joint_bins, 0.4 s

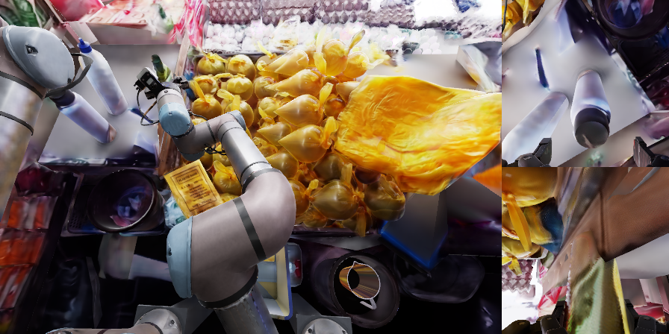R joints 116 -35 65 -187 -90 5, 809 301 206, 83 40 -39, -41 91 7, 63. L joints 93 -80 77 -102 -72 -45, 620 495 388, 24 32 -91, -78 63 1, 88. Camera 227 -56 821, 38 5 -92, 4 -100 -4

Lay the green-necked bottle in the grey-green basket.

128 123 126 135 128 128 66 128 128 128 128 128 128 255
